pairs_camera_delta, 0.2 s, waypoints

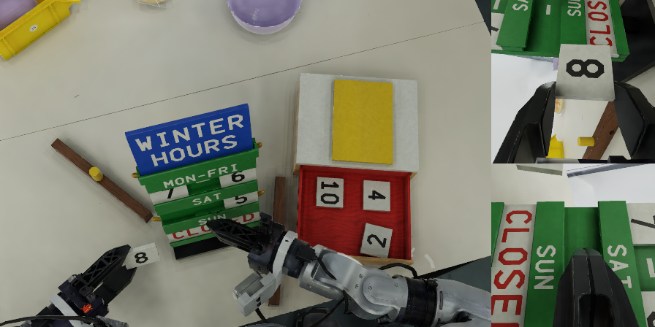R -42 85 804, -91 -33 24, -5 -50 -86, 0. L -165 134 825, 67 -62 41, 5 59 81, 41. Camera 939, 0 -31 -95

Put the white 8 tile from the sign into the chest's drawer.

R: position x=-6 y=+5 z=+3 rotation rx=-1.6 ry=-0.9 rz=-0.6 grip=+15 | L: position x=+0 y=+25 z=+8 rotation rx=-5.4 ry=+1.1 rz=-3.8 grip=-41
